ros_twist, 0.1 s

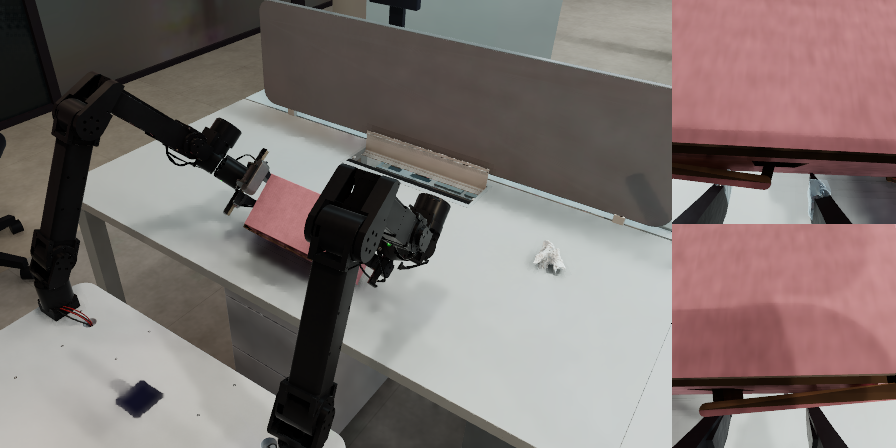R 450 -149 78, 41 71 -57, 83 -3 56, 43. L 459 134 79, 38 -73 -56, -82 1 -57, 44. Camera -411 -663 833, 67 48 -57, 58 -81 0

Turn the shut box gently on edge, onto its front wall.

right_twist: {linear: {x: -0.040, y: 0.001, z: 0.012}, angular: {x: 0.01, y: -0.41, z: 0.01}}
right_gripper: {position: 0.044}
left_twist: {linear: {x: -0.036, y: 0.000, z: 0.012}, angular: {x: -0.03, y: -0.41, z: 0.03}}
left_gripper: {position: 0.044}
